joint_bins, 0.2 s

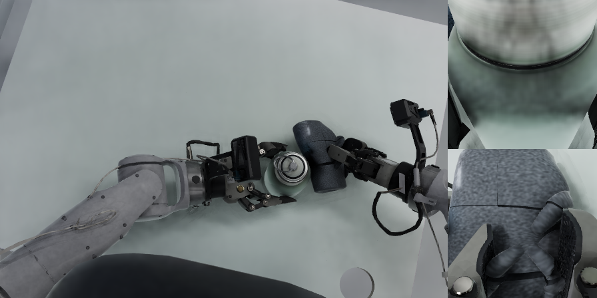R joints -17 -35 -18 -80 35 -28 21, 431 -142 52, 28 84 -46, 28 -53 -80, 38. L joints 77 -75 -52 -79 87 -33 12, 369 -68 50, 37 -91 -17, -93 -38 0, 77. Camera 196 -2 990, 20 5 -98, 25 -97 0

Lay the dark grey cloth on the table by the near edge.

126 134 127 122 124 127 125 0 128 128 128 128 128 128 128 85
